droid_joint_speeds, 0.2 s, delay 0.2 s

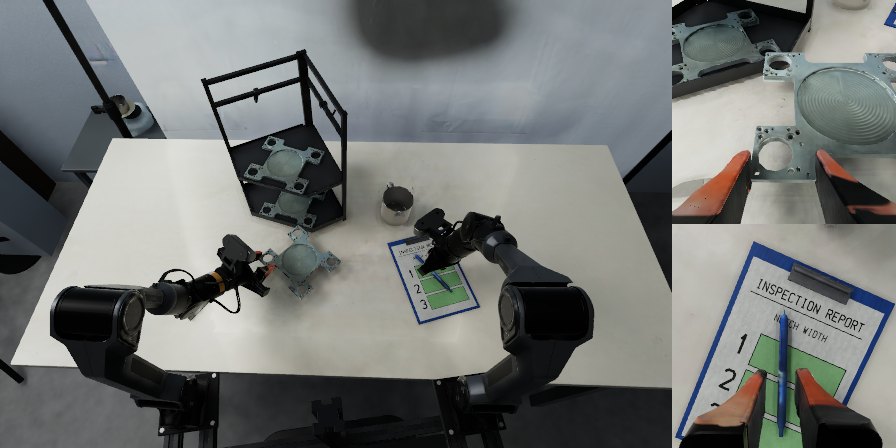R joints -6 97 -50 16 40 -51, 314 -255 69, 19 18 -96, 62 -79 -3, 23. L joints -8 95 -18 45 -39 -15, 311 164 55, 61 -54 -59, -66 -75 0, 44. Camera -102 -38 920, 52 2 -86, 2 -100 -2

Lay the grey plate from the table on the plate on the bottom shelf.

[0.00, -0.01, 0.01, 0.01, 0.01, -0.02, 0.76, -0.26, 0.38, -0.46, -1.28, 0.17, 0.60, 0.68]
